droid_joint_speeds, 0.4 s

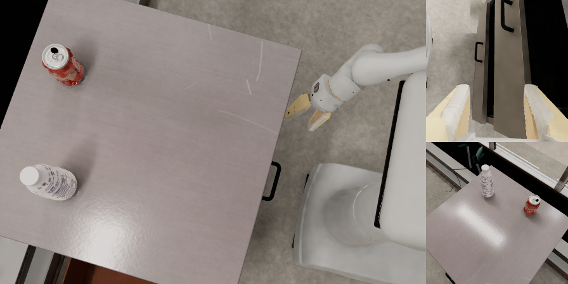R joints -88 50 75 115 -10 34 -114, 241 -205 -326, 40 55 -73, 89 -4 45, 70. Camera 410 144 1067, 4 -17 -99, -97 -23 0

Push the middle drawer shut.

done
